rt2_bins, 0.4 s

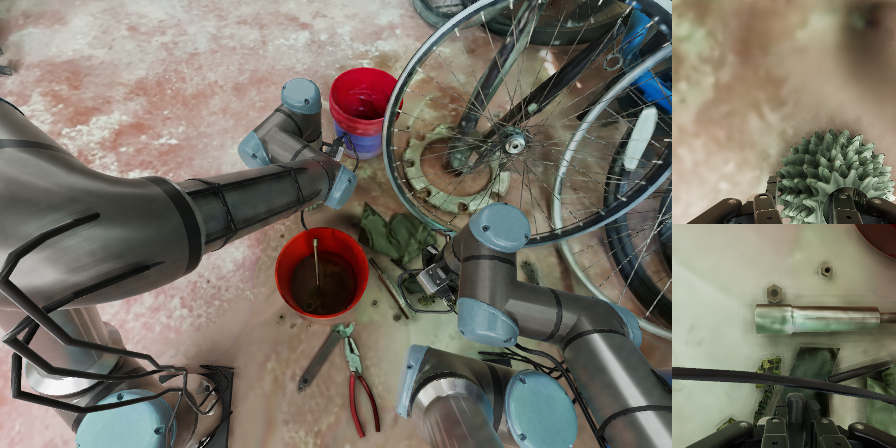R 247 -243 60, -1 0 -100, 88 48 0, 17. L 543 47 28, -1 1 -100, -94 34 1, 38. Camera 81 9 766, 41 -4 -91, -4 -100 2

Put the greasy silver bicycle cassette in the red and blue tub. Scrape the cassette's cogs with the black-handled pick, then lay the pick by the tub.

0 128 128 128 128 128 128 254 128 128 130 128 128 128 255
